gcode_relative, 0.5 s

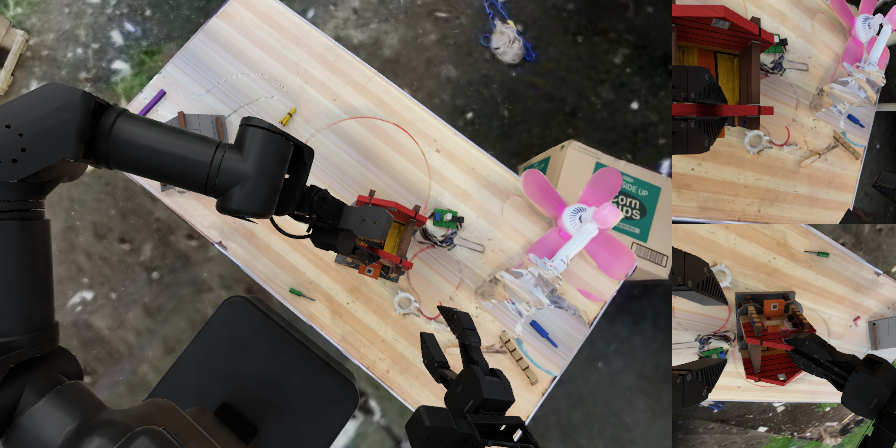R 413 -175 274, 39 55 -74, 81 18 55, 57. L 457 -13 194, 18 -49 -85, -94 -33 -1, 12. Camera 342 -12 985, 14 11 -98, 62 -78 0

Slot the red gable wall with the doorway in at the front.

T1 G91 G1 X0.0 Y0.0 Z0.0 A0.0 B0.0 C0.0 S58.3
T2 G91 G1 X-1.2 Y1.1 Z0.8 A0.0 B0.0 C0.0 S0.0
